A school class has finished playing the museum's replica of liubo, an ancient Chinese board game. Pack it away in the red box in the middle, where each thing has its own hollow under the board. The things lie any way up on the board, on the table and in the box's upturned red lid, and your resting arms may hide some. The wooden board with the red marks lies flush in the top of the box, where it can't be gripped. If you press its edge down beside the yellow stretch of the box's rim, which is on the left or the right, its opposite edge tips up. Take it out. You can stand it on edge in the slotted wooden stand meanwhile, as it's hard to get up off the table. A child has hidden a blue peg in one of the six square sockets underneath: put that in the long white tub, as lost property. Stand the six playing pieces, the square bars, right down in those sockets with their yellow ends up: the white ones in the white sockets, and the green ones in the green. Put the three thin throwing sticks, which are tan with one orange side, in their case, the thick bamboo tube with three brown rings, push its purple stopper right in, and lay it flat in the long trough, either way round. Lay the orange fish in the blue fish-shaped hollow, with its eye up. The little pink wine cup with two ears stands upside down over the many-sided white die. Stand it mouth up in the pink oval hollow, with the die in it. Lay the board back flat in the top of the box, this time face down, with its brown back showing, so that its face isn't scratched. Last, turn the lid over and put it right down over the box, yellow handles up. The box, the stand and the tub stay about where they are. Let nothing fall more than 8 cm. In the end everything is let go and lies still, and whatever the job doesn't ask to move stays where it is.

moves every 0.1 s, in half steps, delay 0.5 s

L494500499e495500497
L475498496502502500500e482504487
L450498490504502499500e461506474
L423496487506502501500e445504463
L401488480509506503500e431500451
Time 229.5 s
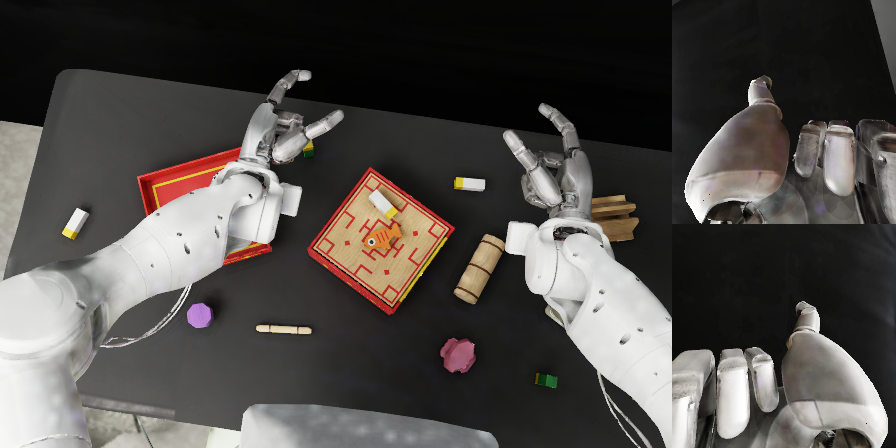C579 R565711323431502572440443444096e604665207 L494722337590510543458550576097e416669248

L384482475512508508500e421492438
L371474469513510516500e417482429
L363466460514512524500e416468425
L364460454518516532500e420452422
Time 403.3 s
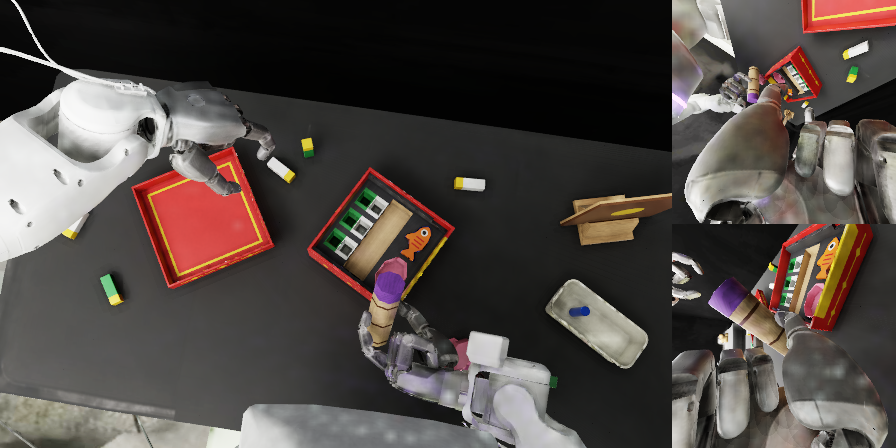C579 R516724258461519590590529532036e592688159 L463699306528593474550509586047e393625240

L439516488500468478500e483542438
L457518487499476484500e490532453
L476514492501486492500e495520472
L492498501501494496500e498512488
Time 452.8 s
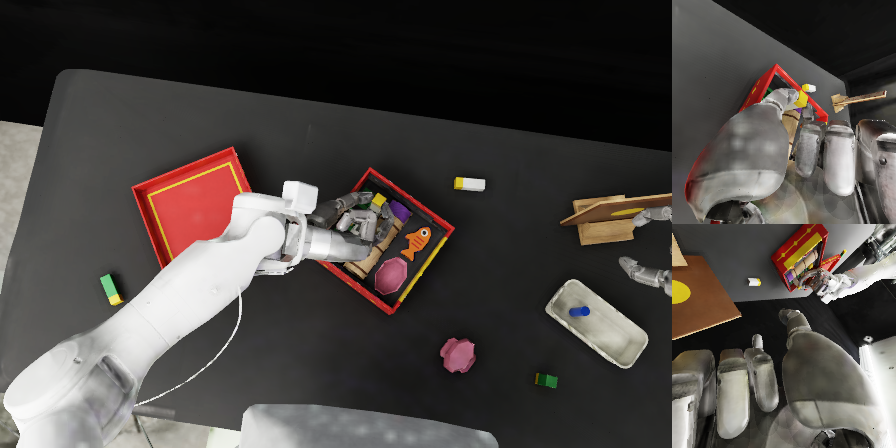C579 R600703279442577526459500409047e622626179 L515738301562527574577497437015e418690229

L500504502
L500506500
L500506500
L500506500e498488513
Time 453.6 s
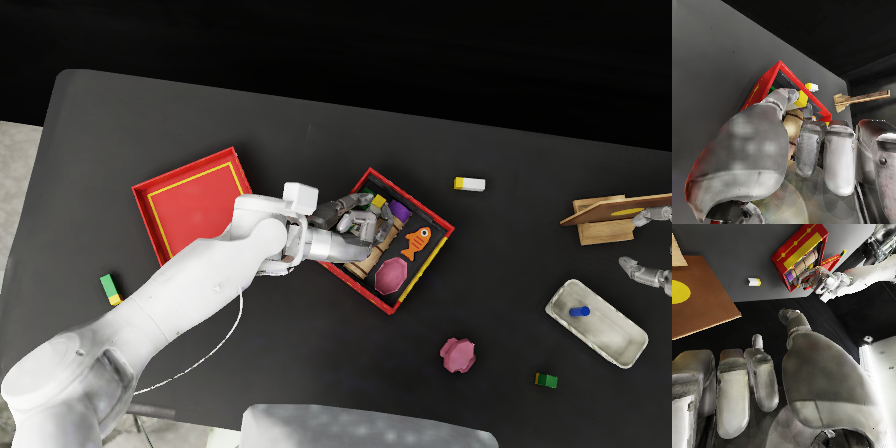C579 R600703279442577526459500409047e622626179 L515740301562527574577497437015e418688232

hold
hold
hold
hold
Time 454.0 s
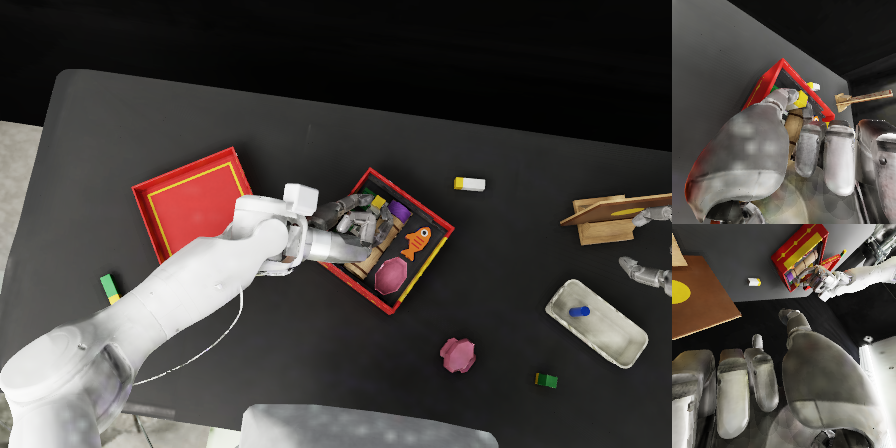C579 R600703279442577526459500409047e622626179 L515742301562527574577497437015e417687233

L500498500500500500515
L500496500500502500515
L500496500500500500513
hold
L500488500
L500476500
L500470500
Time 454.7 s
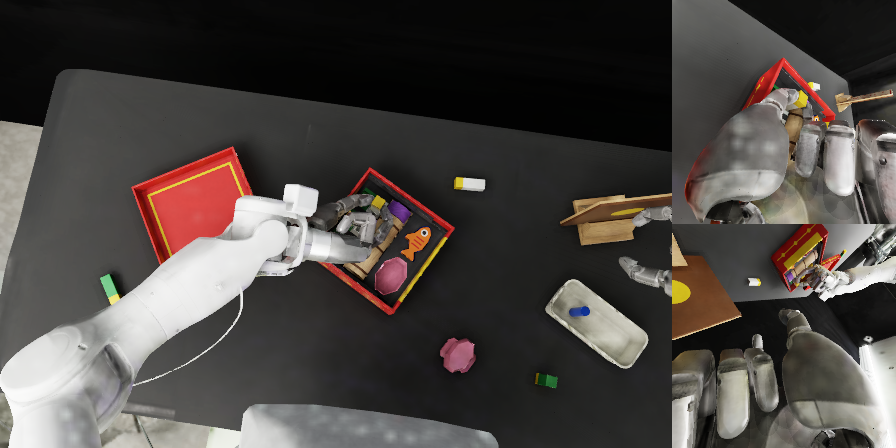C579 R600703279442577526459500409047e622626179 L515742301562527573577497436024e417687233

L500480502e488484512
L498492502e494486511
L498496502
hold
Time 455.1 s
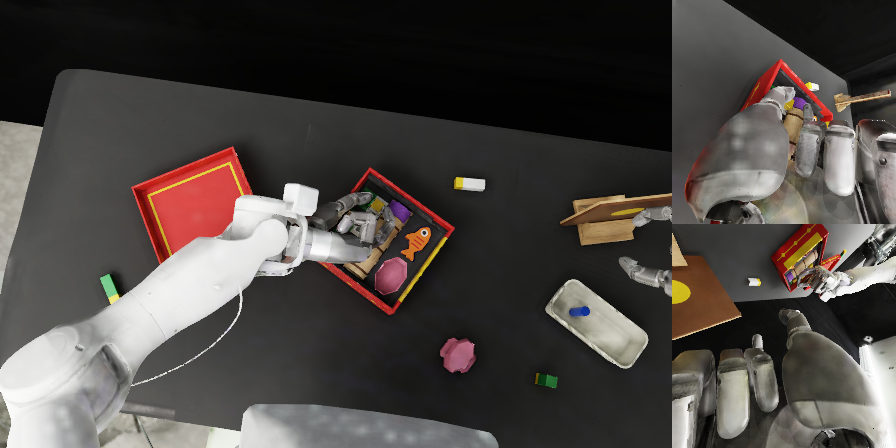C579 R600703279442577526459500409047e622626179 L515740301562527574577497437025e417687233

hold
hold
L502496500502502500500e501498504
L506490499507508503500e500490510
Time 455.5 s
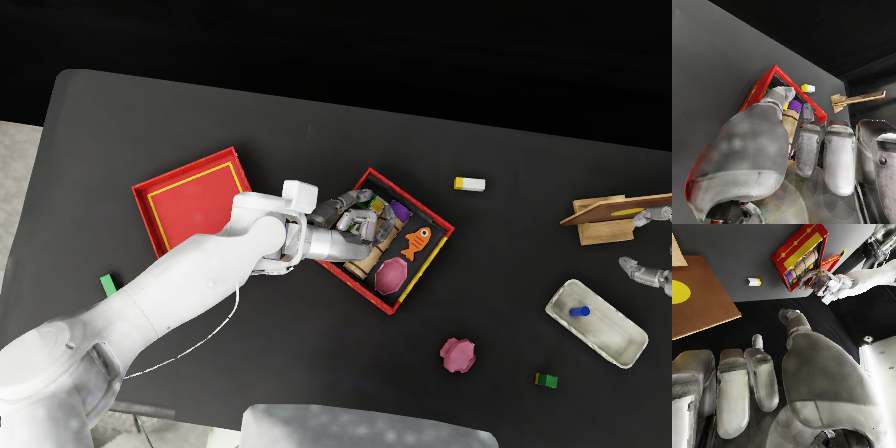C579 R600703279442577526459500409047e622626179 L515737301562527574577497437025e415684235

L511480496511514506500e497480521
L515474491518522509500e497470529
L512472490523526514500e494460536
L506470489525530518500e492450538
L498472488528534522500e491442540
L484478489529534526500e488432539
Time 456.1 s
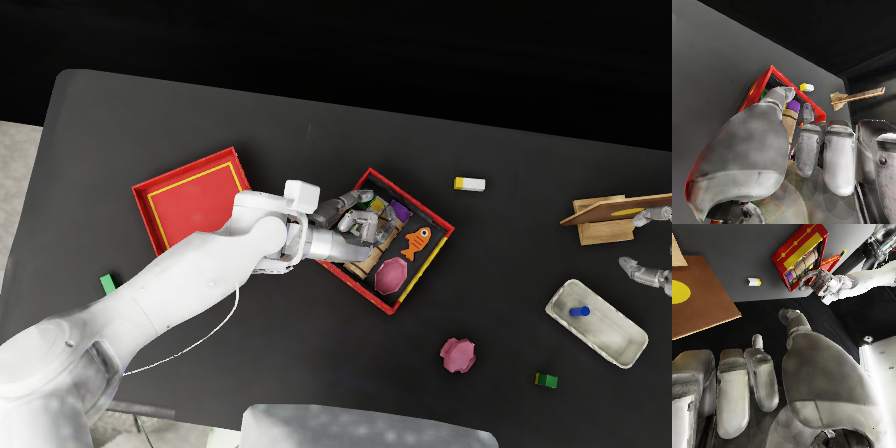C579 R600703279442577526459500409047e622626179 L516735301564526572575500433025e414683236

L468482491529534529500e484424535
L450486494530536533500e481418532
L433490499528534536500e480414524
L416492506526530536500e476412516
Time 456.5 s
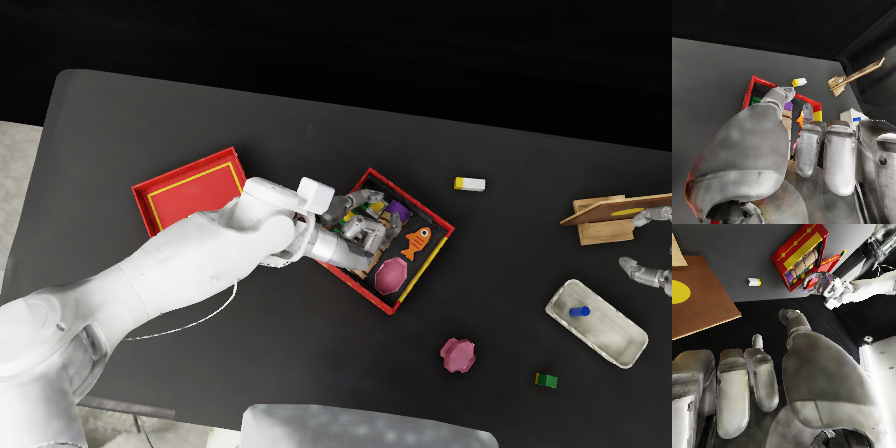C579 R600703279442577526459500409047e622626179 L518730297576523561558521421025e413674243

L400492511525526538500e475410506
L387492513523522539500e473412498
L379488515519518537500e472416489
L372484514515514538500e471422483
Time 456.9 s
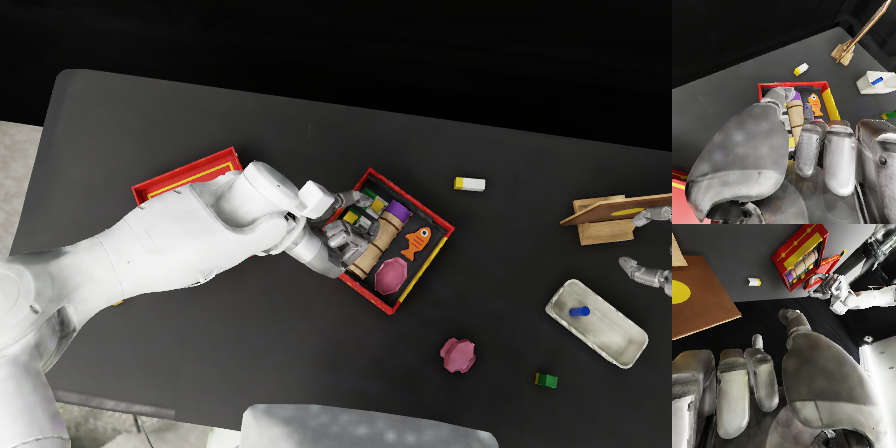C579 R600703279442577526459500409047e622626179 L510728295584530545527548417026e410658250

L374482509512510534500e472428476
L379480504511506531500e471436471
L387478501509504527500e472444468
L396480497504502524500e476452468
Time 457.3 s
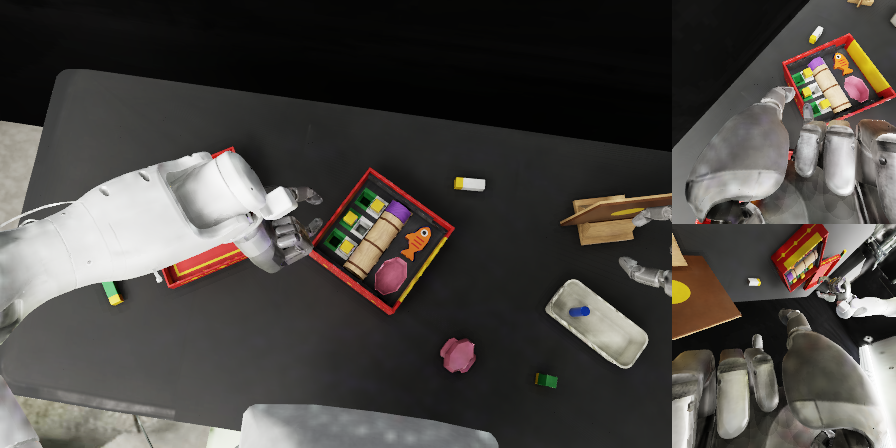C579 R600703279442577526459500409047e622626179 L488727296581548535495565424026e404640251

L412482493503500520500e479462469
L425484490503500516500e481470471
L442486492502500512500e486478476
L461490495501498508500e489484484
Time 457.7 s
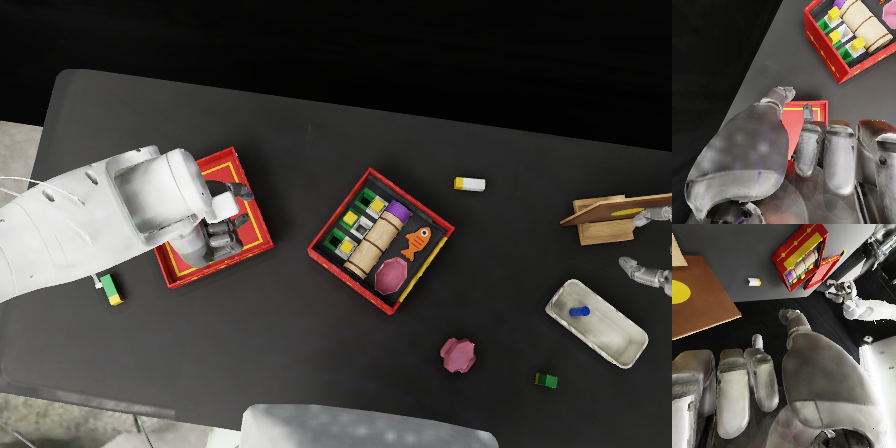C579 R600703279442577526459500409047e622626179 L461724296569564534473567431026e398625246

L477494496501498506500e494492491
L491498497e497498496
hold
hold
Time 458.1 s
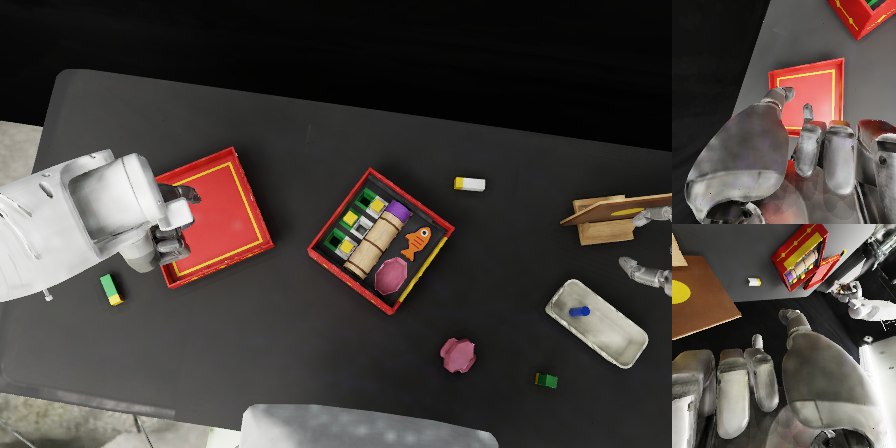C579 R600703279442577526459500409047e622626179 L443721295560572535463564432026e394618240

hold
hold
L491512495497504505500e507498507
L471546474491510516500e527496526
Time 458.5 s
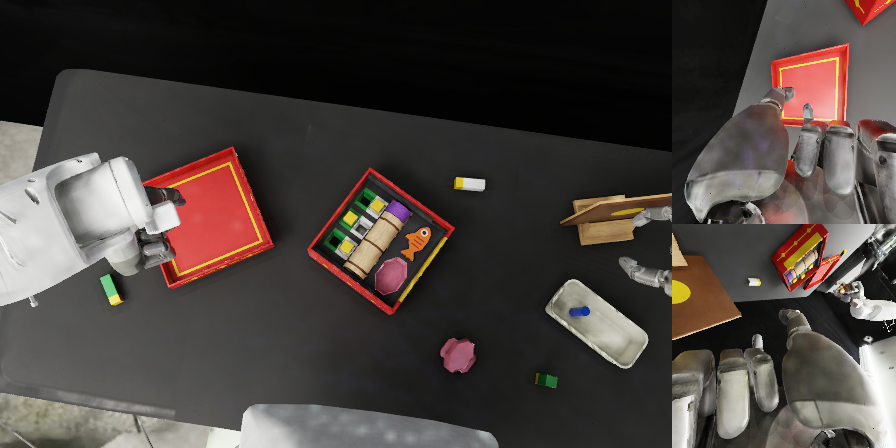C579 R600703279442577526459500409047e622626179 L439720294557574536461563432026e393616239

L443584449481518530500e553496550
L415604431474526541500e578504566
L398602424474534547500e596516573
L389586432474540549500e607528571
L393564445474542547500e610538560
L410542462478540538500e601542546
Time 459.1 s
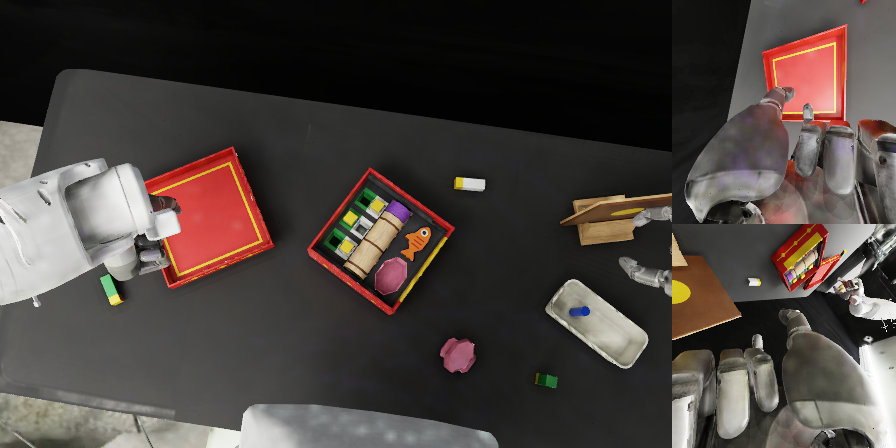C579 R600703279442577526459500409047e622626179 L434727290552580529453555432026e398616243

L436524480483532529500e580538529
L464512494491520518500e549526516
L487504496497508507500e521510505
hold
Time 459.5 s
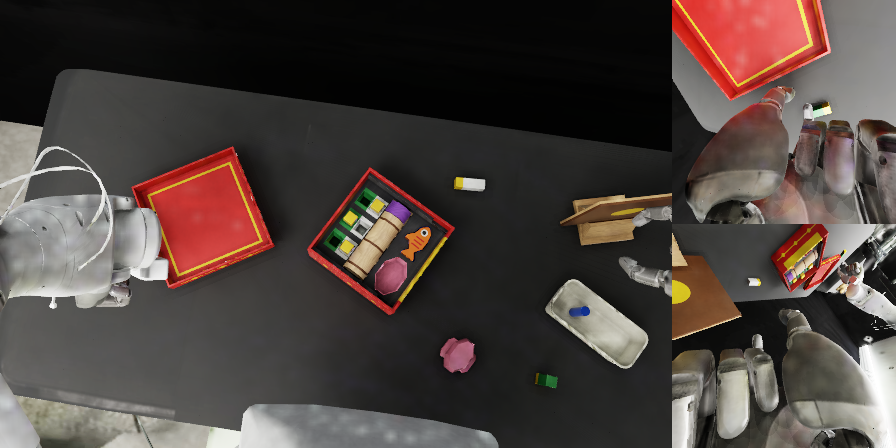C579 R600703279442577526459499409047e622626179 L412747275525597502423521440026e416619256

hold
hold
hold
L501512504500500498507
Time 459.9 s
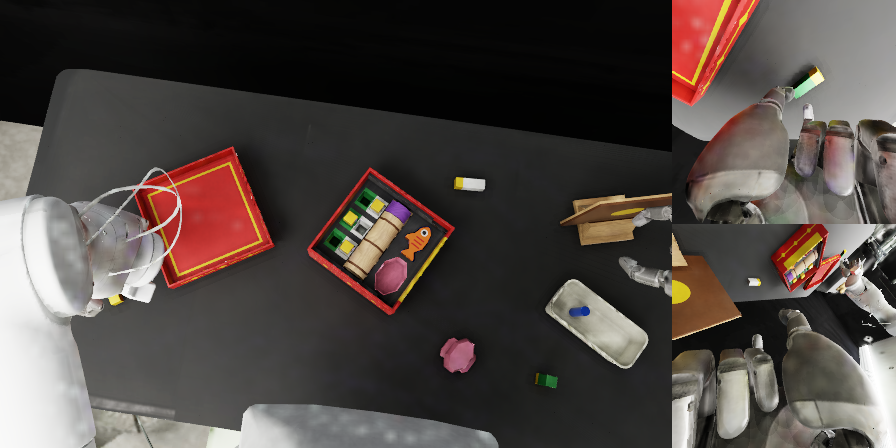C579 R600703279442577526459499409047e622626179 L400752271505599489410500456026e431626262

L499524506500500498507
L498522500e523526506
L500520498e530524507
L500522502
L500518498
L502512498
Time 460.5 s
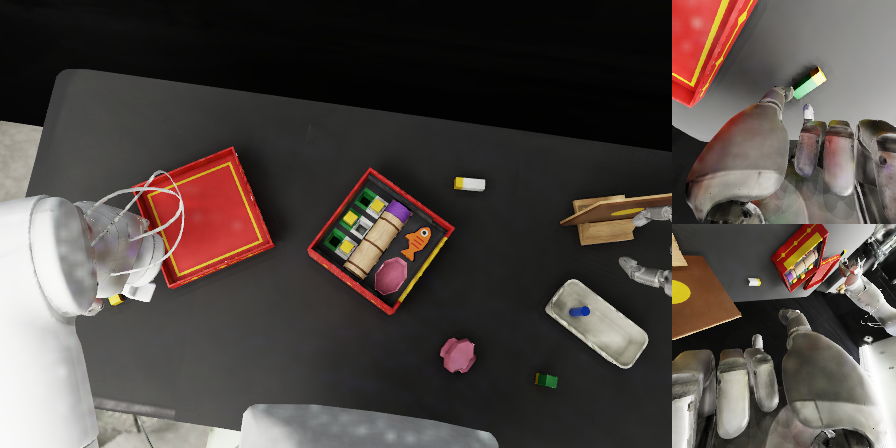C579 R600703279442577526459499409047e622626179 L400753272506599489410501456030e432628262

L500506500500500500467e514508502
L498502500500500500467e514504502
L500500502500500500487
L500500500500500500487
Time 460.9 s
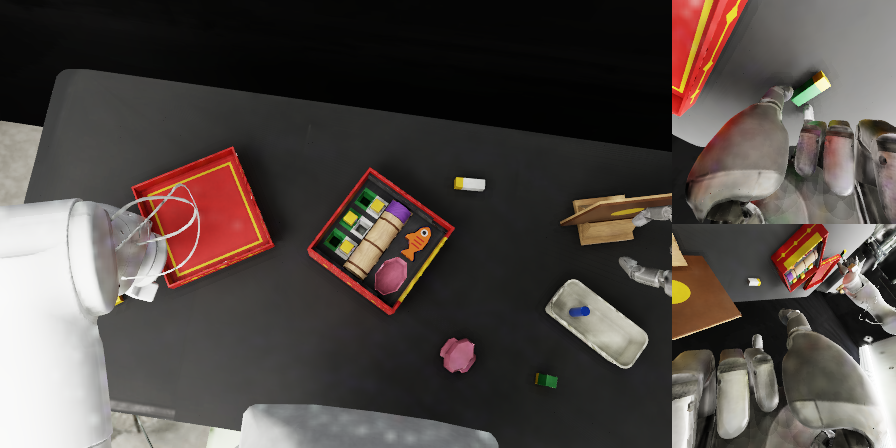C579 R600703279442577526459499409047e622626179 L400758272506599489410501456031e435632263

L500500500500500500487
L500488500
L500476500
L500472502
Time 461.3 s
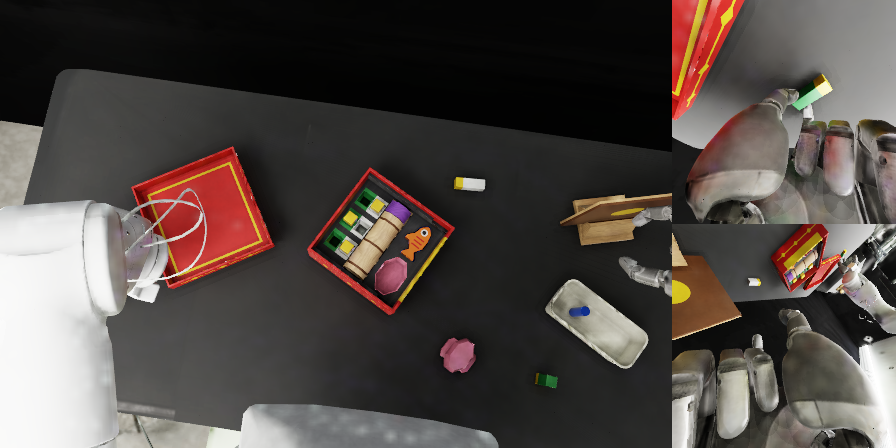C579 R600703279442577526459499409047e622626179 L400759272506599489410501456015e437634264

L500472502
L500470502e522476500
L500470500e526476500
L502476502
L500478502
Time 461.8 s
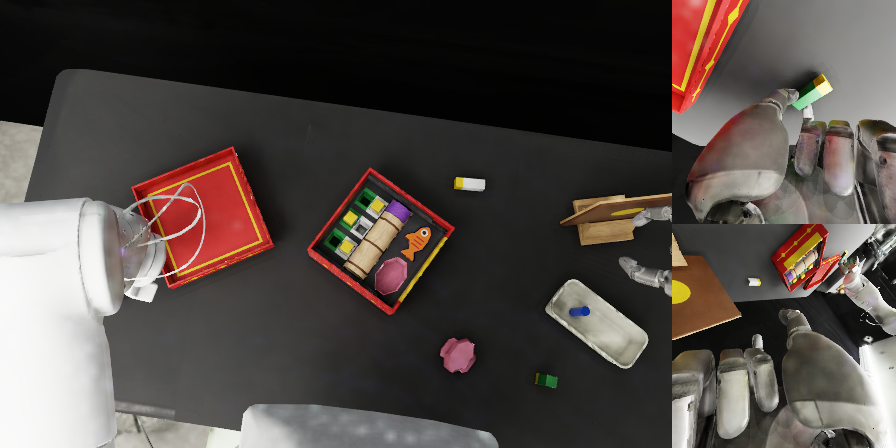C579 R600703279442577526459499409047e622626179 L400756272506599489410501456015e437631263

L500474502
L500472500
L500472500e520478497
L500470500e522478496
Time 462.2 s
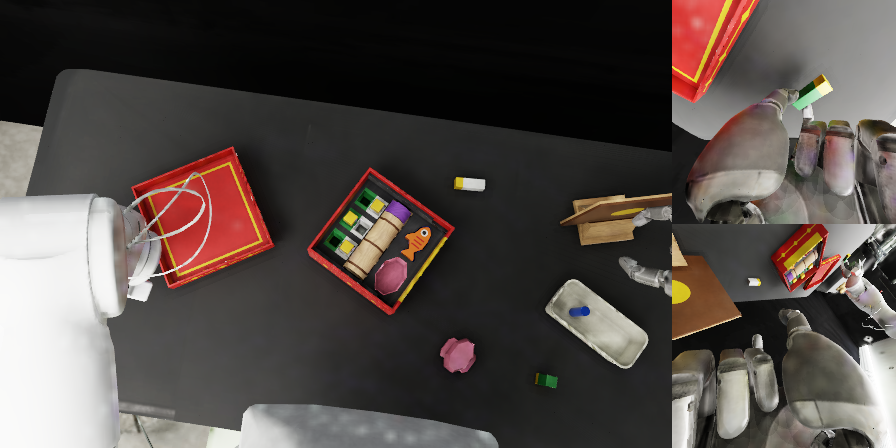C579 R600703279442577526459499409047e622626179 L400750272506599489410501456015e440625263

L500470502
L500476502
L500478502
L500474500
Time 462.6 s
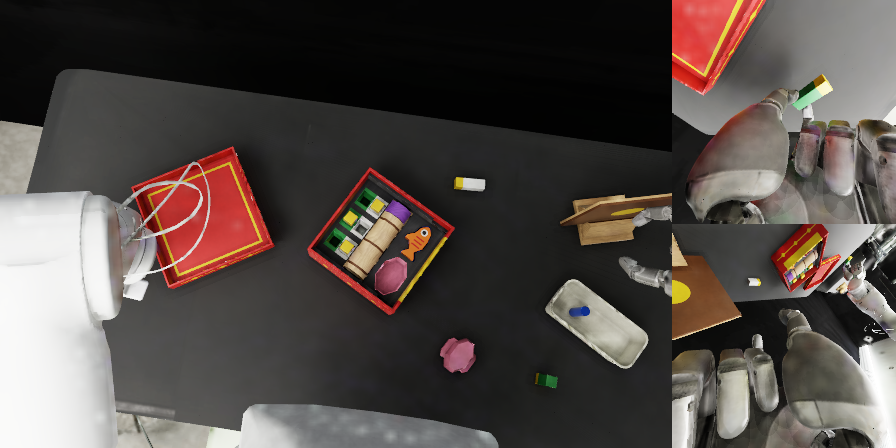C579 R600703279442577526459499409047e622626179 L400744272506599489410501456015e441621262

L500472500
L500472500
L500470500
L500470500
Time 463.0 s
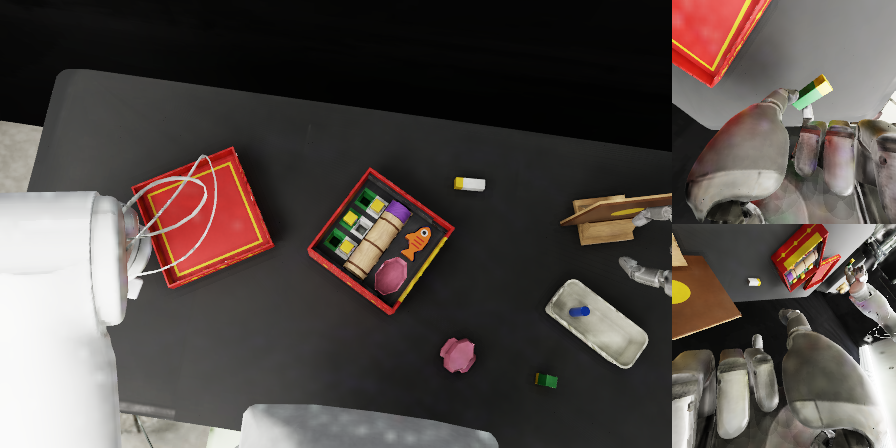C579 R600703279442577526459499409047e622626179 L400739272506599489410501456015e444616261

L500476502
L500490502
L500498500
hold
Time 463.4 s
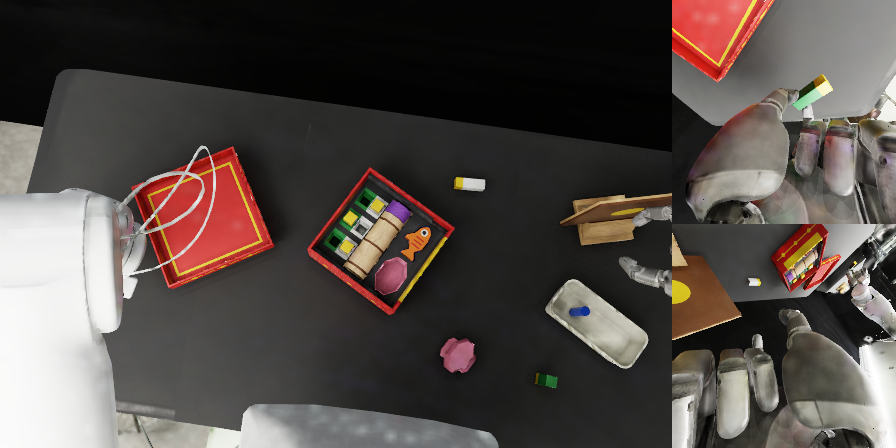C579 R600703279442577526459499409047e622626179 L400733272506599489410501456015e445611260

hold
L523512492499496492490e494500501
L588538479498486464490e471498499
L670552471498474429490e443498498
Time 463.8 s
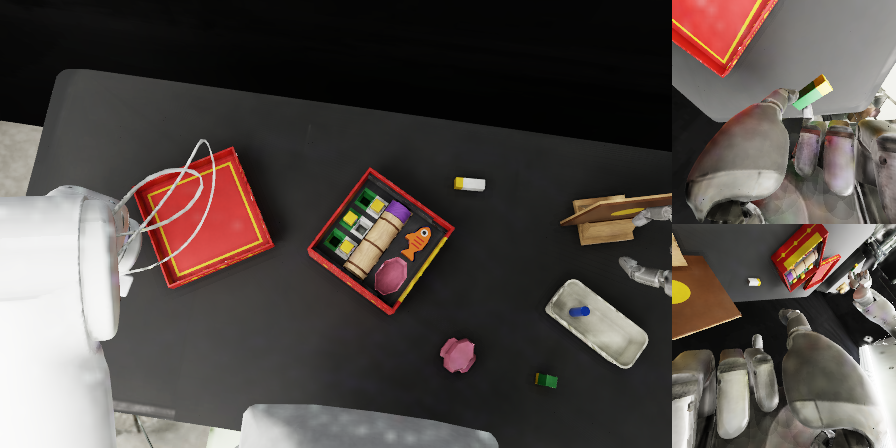C579 R600703279442577526459499409047e622626179 L400729272506599489410501456015e445608259

L740534481500468405490e421498491
L785484508505462388490e408500485
L791416542510460381490e403504478
L759354569515462384490e406506473
L698320578517466396490e418508471
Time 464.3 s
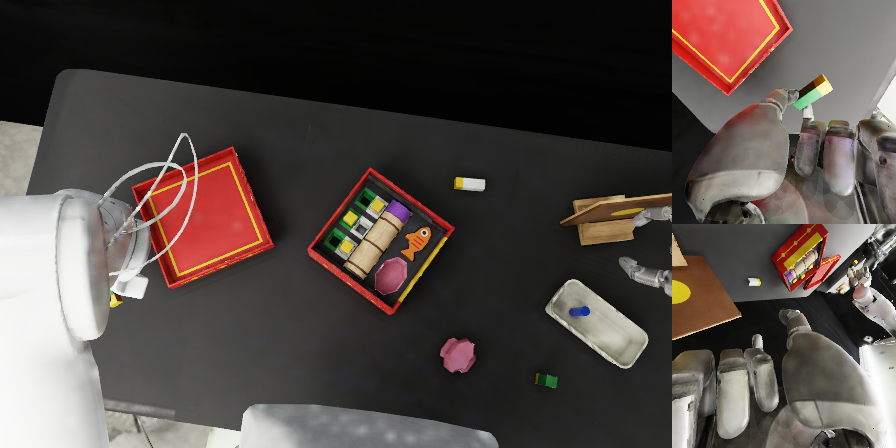C579 R600703279442577526459499409047e622626179 L414735269527596489416518449015e441608258

L629332569515472418490e437508474
L565390546510482452490e460506482
L519456517503494483490e485502492
L503492504
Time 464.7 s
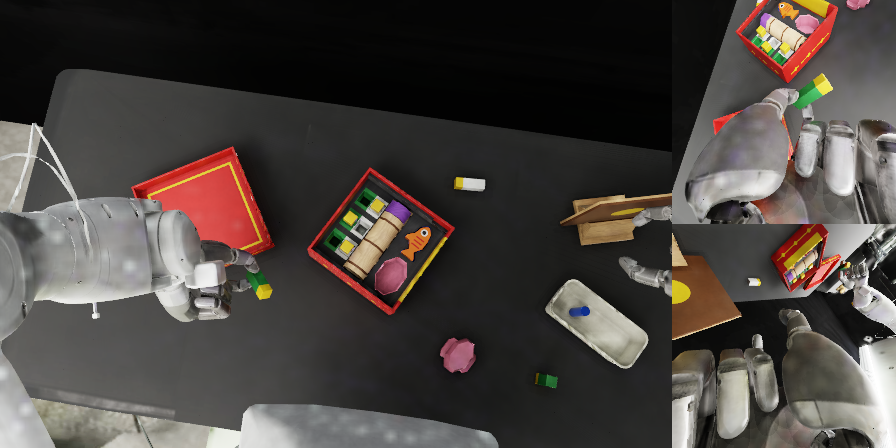C579 R600703279442577526459499409047e622626179 L473725274589544509472571435015e423608255

hold
hold
hold
hold
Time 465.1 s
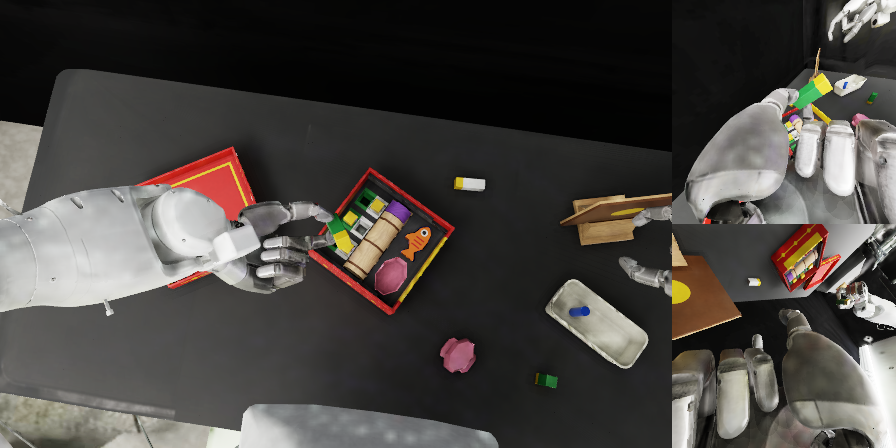C579 R600703279442577526459499409047e622626179 L497697285596495527521578441015e412609251

R492500503502496498500e499500506
R473502511505488493500e499502516
R444506520512478486500e497506529
R413510523519470481500e495510539
R384510524523462482500e492518548
R356506523530456485500e489530555
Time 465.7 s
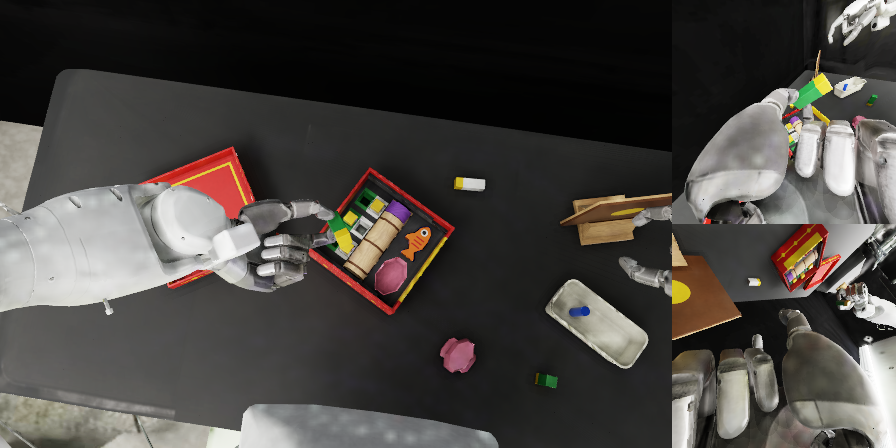C579 R600703279442577526460500409047e622626179 L497697285596494527521578441015e412609251

R334502514537452490500e485540557
R318492501542452497500e483550556
R313480485544454507500e480560550
R319466472543458515500e477566542
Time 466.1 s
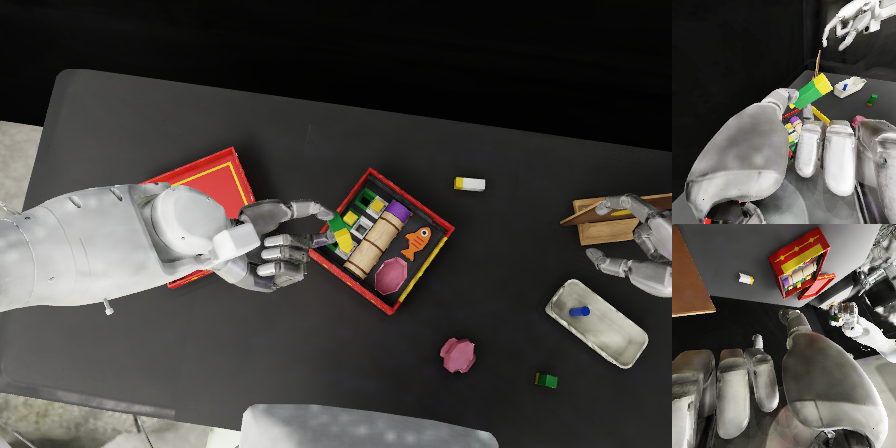C579 R585704284446581525478514404047e621628186 L497697285596494527521578441015e412609251

R335456463542464519500e475566533
R361450461538470522500e476564524
R394452461532478521500e478556514
R426460468523486518500e483542507
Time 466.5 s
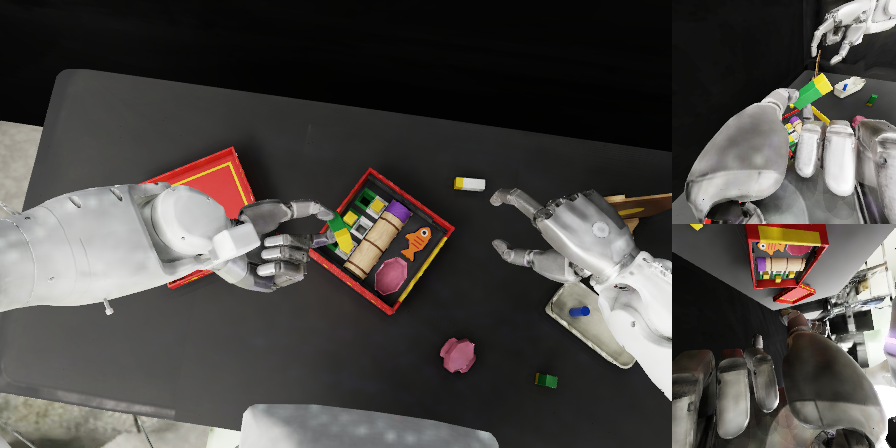C579 R549701286442576529512543411047e618636197 L497697285596494527521578441015e412609251

R460476480514492512500e490524504
R485490492505496503500e496510501
R496498499
hold
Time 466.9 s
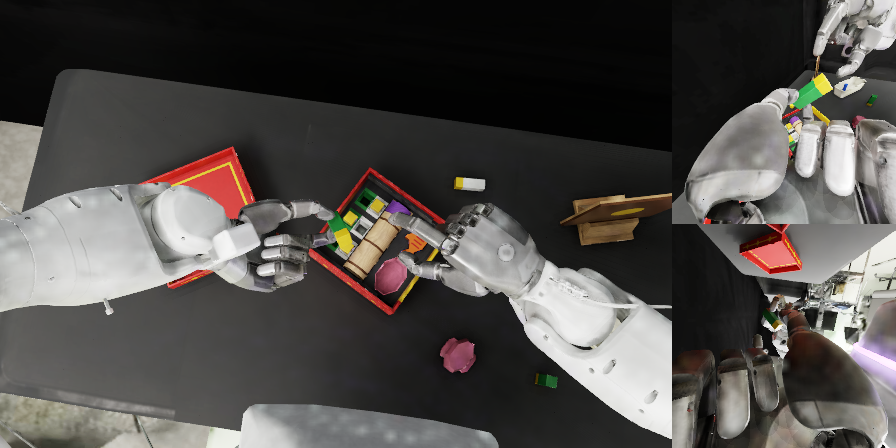C579 R517691279425557533524571434047e613649203 L497697285596494527521578441015e412609251

hold
hold
R492504503500500500488
R487508506500500500488
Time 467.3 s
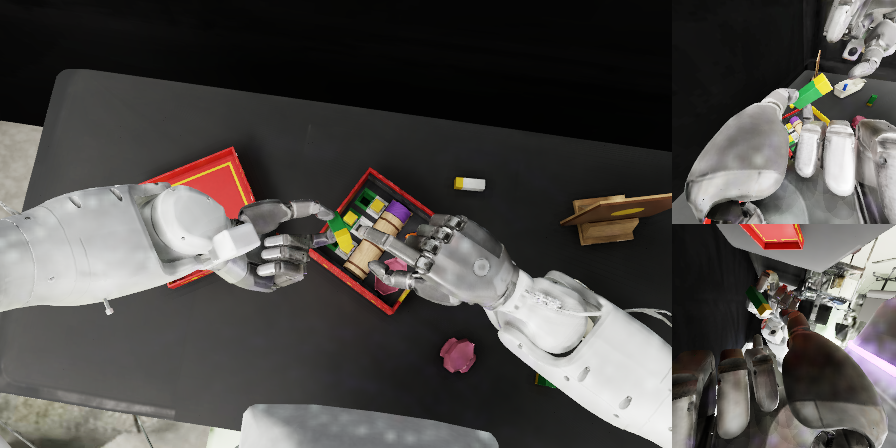C579 R510686276420549533523578441047e611654204 L497697285596494527521578441015e412609251

R485508507500500500495
R487508506e490524502
R489508506e489528498
R489510504
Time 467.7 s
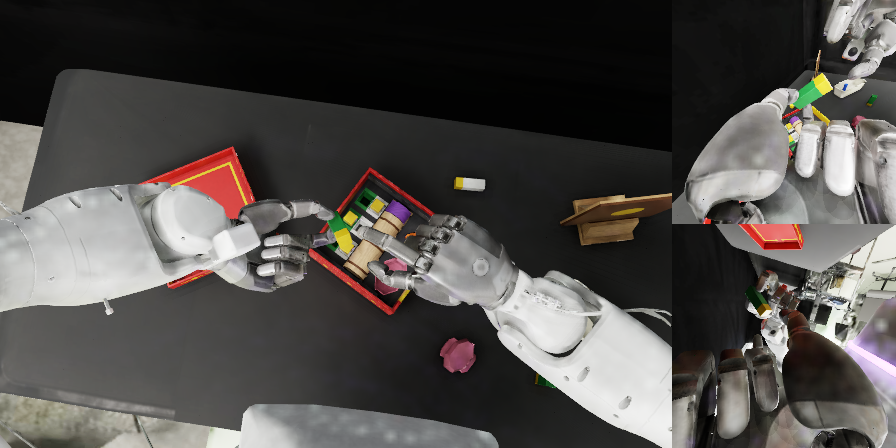C579 R509687276420549533523578441045e611654204 L497697285596494527521578441015e412609251

R490506504
R490506504502500502500
R493506505
R494504503
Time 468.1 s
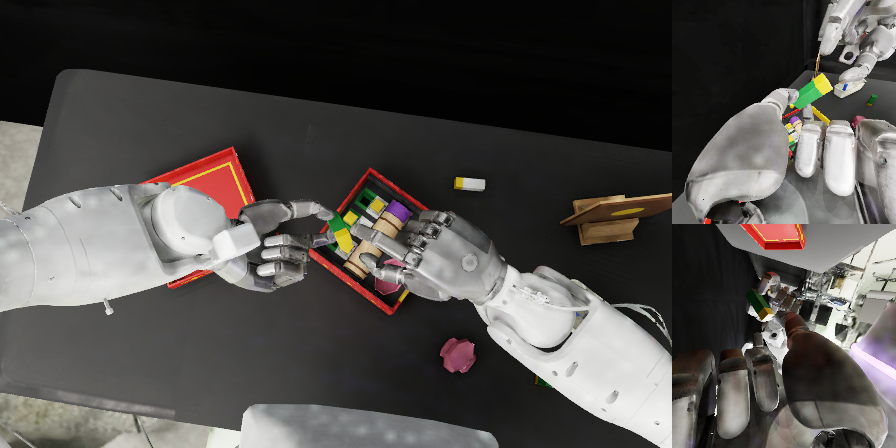C579 R506688278420549533523578441036e609657205 L497697285596494527521578441015e412609251

R494502503e495520493
R494502503e492522491
R494506501
R494504501
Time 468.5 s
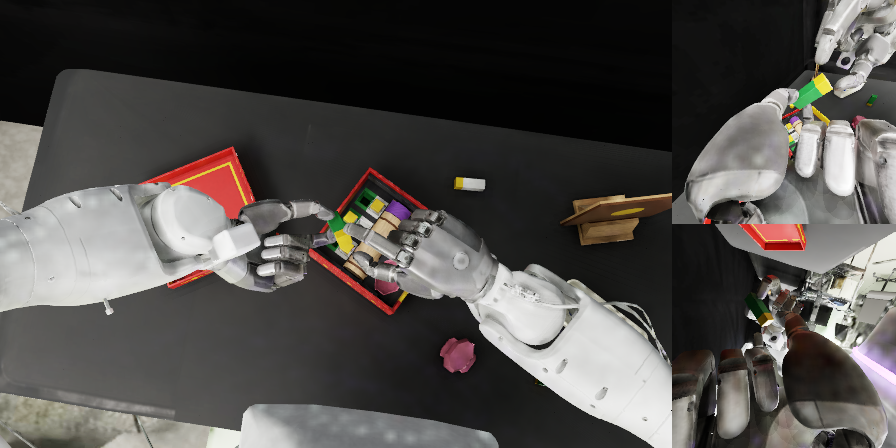C579 R504690278419549533523578442036e607660206 L497697285596494527521578441015e412609251

R494504501
R496504503
R496504503
R494504503e493518493
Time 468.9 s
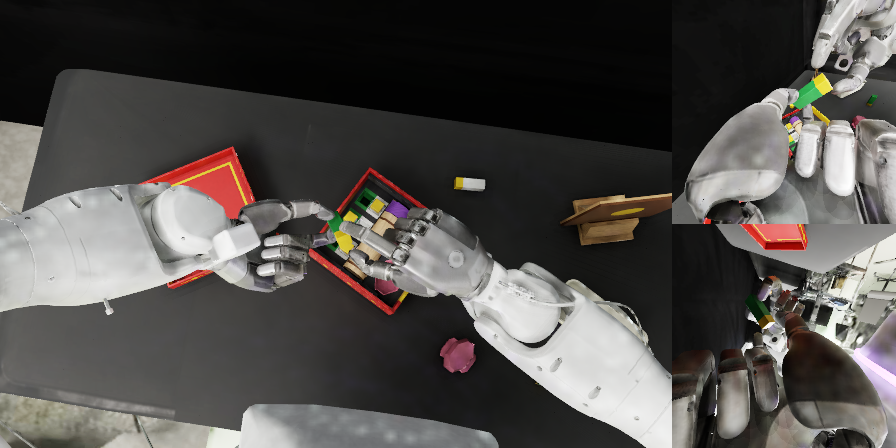C579 R503690279419548534523578442036e606663206 L497697285596494527521578441015e412609251

R494504503e493520493
R494506501
R494502501
R494502501
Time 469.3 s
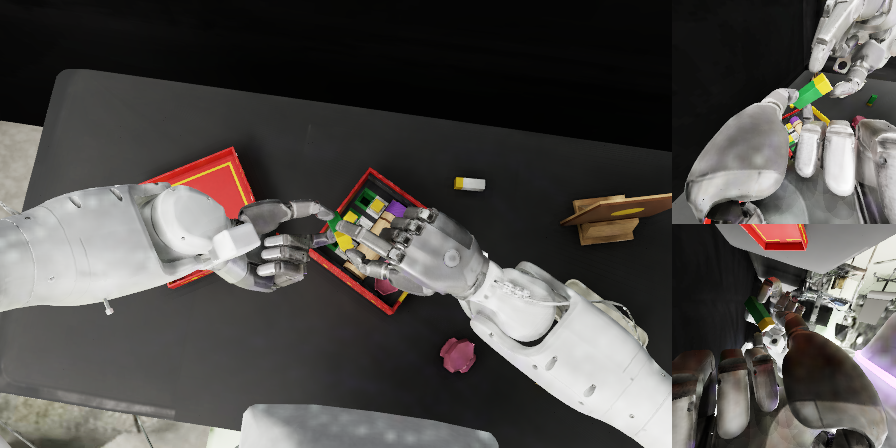C579 R502691279419548534523578442036e605664206 L497697285596494527521578441015e412609251

R498502502500500500464
R500502502500500500464
R500500500500500498487
R500500500500500498487
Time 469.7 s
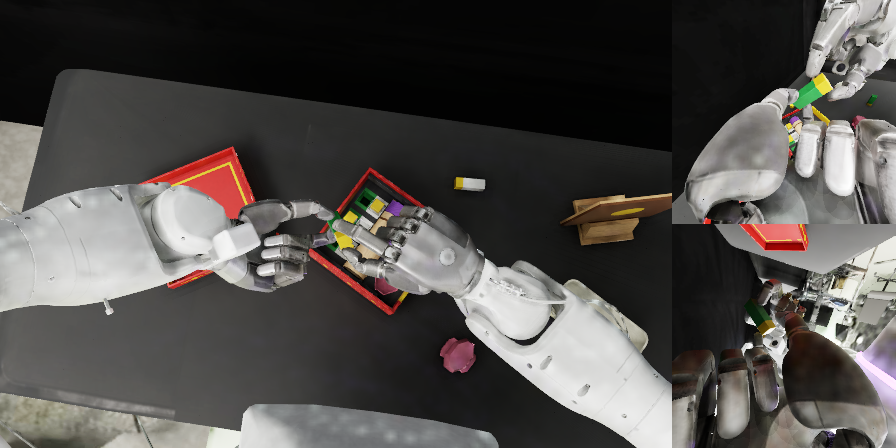C579 R501692280419548534523578442036e604666206 L497697285596494527521578441015e412609251

R502502500500500500487e499508494
R502502500
hold
hold
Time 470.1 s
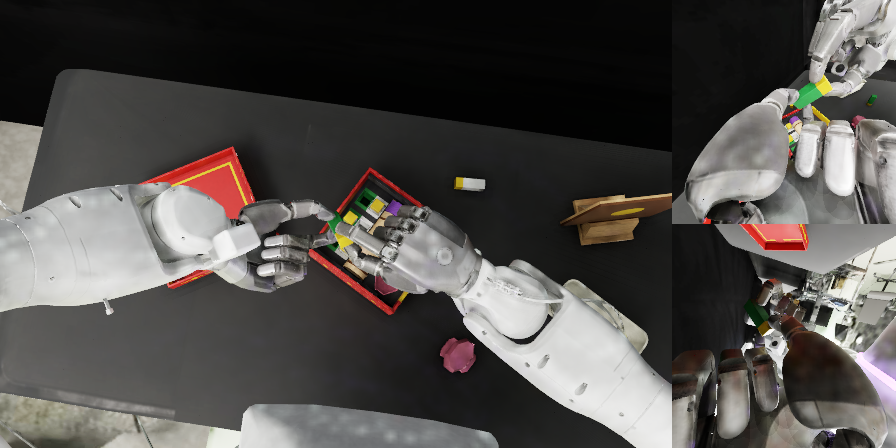C579 R500692280419548533523578442015e604667206 L497697285596494527521578441015e412609251

hold
L500500500502498500520
L500500500502498500520
L500498500500500500516
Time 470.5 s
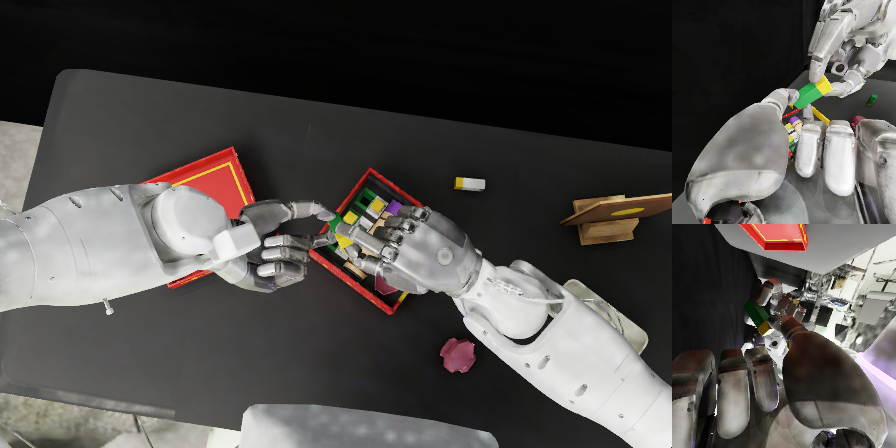C579 R500692280419548533523578442015e603667205 L497697285596494527521578441015e412609251

hold
hold
hold
hold
L491502497
